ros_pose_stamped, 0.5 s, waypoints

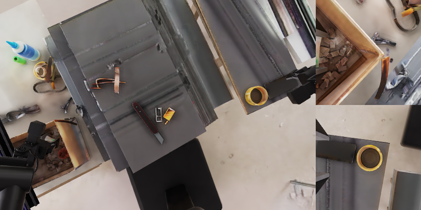R 322 -571 299, 0 0 -100, 97 23 0, 52. L 442 417 134, 21 -17 -96, -65 -76 -1, 48. Camera 399 -27 1133, 2 -4 -100, -34 -94 3
right_pose: {position: {x: 0.3224, y: -0.5714, z: 0.2995}, orientation: {x: -0.618, y: -0.786, z: -0.002, w: 0.000}}
right_gripper: {position: 0.0520}
left_pose: {position: {x: 0.4423, y: 0.4172, z: 0.1339}, orientation: {x: 0.928, y: -0.345, z: 0.131, w: 0.043}}
left_gripper: {position: 0.0480}

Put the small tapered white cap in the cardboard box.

right_pose: {position: {x: 0.3225, y: -0.5714, z: 0.2993}, orientation: {x: -0.622, y: -0.783, z: -0.001, w: 0.000}}
right_gripper: {position: 0.0508}
left_pose: {position: {x: 0.4265, y: 0.4141, z: 0.0592}, orientation: {x: 0.930, y: -0.347, z: 0.116, w: 0.041}}
left_gripper: {position: 0.0330}
